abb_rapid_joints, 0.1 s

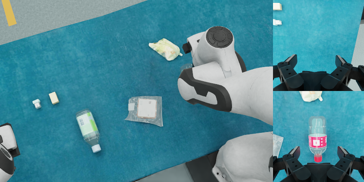R joints -16 -19 22 -170 14 153 -50, 325 -240 115, 2 -2 -100, -2 -100 2, 85. L joints 18 -26 15 -159 9 134 71, 305 440 200, 0 -1 -100, -100 0 0, 85. Camera 60 100 1191, 27 -10 -96, -39 -92 -1
T_ROB_R: MoveAbsJ [-16.1,-18.9,22.4,-170.0,13.5,152.6,-50.3], vmax, fine, tool0;
T_ROB_R: g_MoveTo 85.0;
T_ROB_L: MoveAbsJ [18.0,-25.7,14.6,-159.2,8.7,133.6,70.7], vmax, fine, tool0;
T_ROB_L: g_MoveTo 84.7;

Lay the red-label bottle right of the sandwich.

T_ROB_R: MoveAbsJ [-14.3,-23.2,21.1,-170.6,15.3,148.0,-52.0], vmax, fine, tool0;
